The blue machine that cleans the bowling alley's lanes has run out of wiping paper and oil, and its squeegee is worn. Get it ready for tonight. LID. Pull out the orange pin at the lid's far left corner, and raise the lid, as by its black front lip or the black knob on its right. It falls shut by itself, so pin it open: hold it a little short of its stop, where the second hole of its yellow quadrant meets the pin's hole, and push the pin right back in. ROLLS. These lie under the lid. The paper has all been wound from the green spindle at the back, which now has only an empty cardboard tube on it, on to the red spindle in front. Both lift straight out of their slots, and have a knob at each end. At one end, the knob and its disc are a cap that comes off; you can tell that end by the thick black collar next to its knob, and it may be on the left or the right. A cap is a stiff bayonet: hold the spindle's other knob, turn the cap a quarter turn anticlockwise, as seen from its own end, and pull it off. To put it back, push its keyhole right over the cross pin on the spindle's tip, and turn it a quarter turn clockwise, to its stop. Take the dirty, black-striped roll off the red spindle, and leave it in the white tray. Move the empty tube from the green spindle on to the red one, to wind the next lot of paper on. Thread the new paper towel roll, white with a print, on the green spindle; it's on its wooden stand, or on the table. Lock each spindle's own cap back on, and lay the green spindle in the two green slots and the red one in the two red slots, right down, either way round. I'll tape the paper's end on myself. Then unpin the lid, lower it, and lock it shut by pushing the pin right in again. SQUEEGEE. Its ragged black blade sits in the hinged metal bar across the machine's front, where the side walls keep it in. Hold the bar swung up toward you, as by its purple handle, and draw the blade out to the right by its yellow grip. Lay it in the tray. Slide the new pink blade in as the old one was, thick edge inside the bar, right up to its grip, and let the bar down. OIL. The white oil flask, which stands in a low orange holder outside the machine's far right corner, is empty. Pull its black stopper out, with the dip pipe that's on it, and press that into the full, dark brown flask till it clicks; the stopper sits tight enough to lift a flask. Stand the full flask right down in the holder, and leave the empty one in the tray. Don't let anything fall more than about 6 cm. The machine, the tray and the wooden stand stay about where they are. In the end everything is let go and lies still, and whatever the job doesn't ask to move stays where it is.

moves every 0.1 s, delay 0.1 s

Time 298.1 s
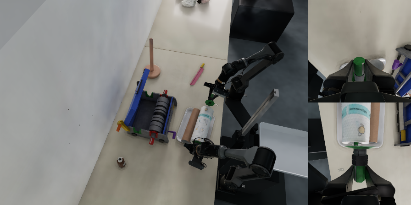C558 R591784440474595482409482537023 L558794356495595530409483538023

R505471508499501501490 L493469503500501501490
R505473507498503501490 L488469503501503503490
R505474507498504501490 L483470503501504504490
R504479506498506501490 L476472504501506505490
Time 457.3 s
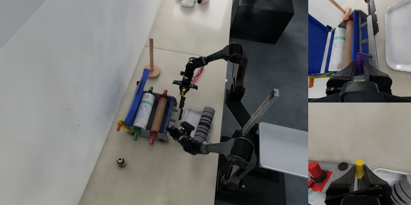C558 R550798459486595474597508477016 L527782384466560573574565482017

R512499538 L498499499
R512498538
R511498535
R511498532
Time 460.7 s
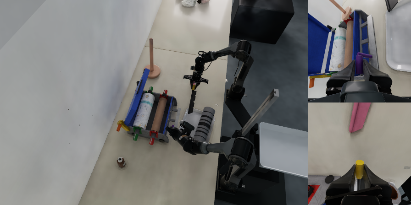C558 R569799469493596475597501475016 L526781385465559573574565482017

R496503455497505494490
R496503455497505494490
R494503454497505494490
R493503453497505494490
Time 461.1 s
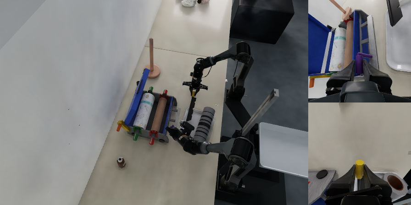C558 R568799455497596473596495471016 L526781385465559573574565482017

R493503455497505494490
R493506455497505494490
R493509454497505494490
R494509460497505494490
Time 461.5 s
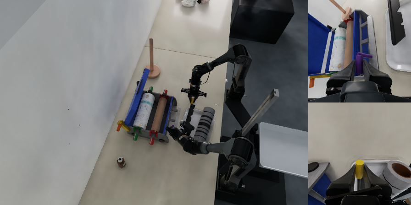C558 R565800441501596472594489467016 L526781385465559573574565482017

R496517471498504496490
R497524479498503497490
R498528488
R498528492
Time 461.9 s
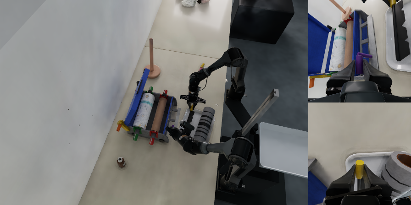C558 R564805432506595470592483464016 L526781385465559573574565482017

R500520495
R503512496
R504506497
R505507497
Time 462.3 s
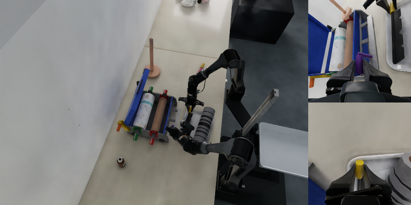C558 R563810432504595469591484463016 L526781385465559573574565482017

R505507497500499499514
R505507497500500499512
R505506498500500499510
R503504500
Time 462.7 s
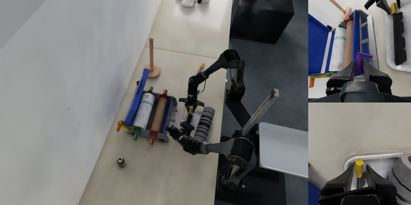C558 R564810430505595469592483464027 L526781385465559573574565482017

R501502501
R500502501
R500490505
R499479510
R498469512
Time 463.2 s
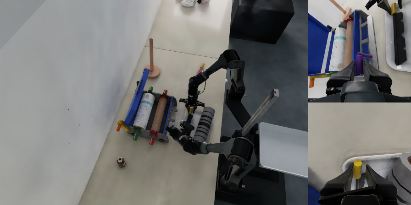C558 R564810431505595469592483464027 L526781385465559573574565482017

R498462513
R498460518500500503506
R499461525501500505506
R502457538502501509500
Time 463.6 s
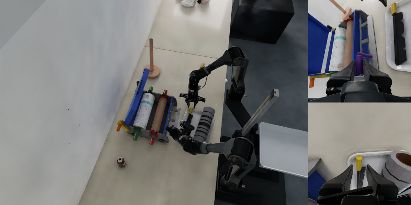C558 R564801435504595469592484463031 L526781385465559573574565482017

R505453547504501511500
R509459548504500510500
R513468545505500507500
R515475541505499505500
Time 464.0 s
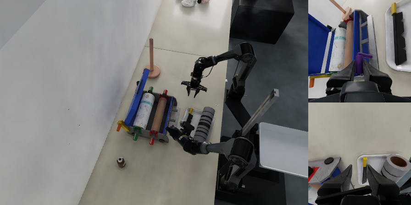C558 R564788449491596472592497460033 L526781385465559573574565482017

R512483528503499503500
R512489530503499501500
R513493535503500499500
R515494542503501499500
